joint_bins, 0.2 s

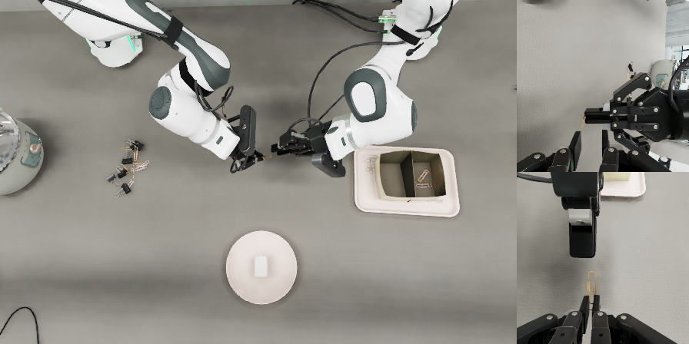R joints 12 33 34 -115 26 164 -74, 466 -1 130, 2 55 -84, 100 -2 0, 8. L joints -23 21 -12 -122 -87 139 42, 462 56 171, -3 -82 -57, -1 -57 82, 27. Camera 835 42 1035, -34 -4 -94, -1 100 -4

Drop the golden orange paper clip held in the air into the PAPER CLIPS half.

129 128 127 128 127 128 129 1 128 128 128 128 128 127 128 75
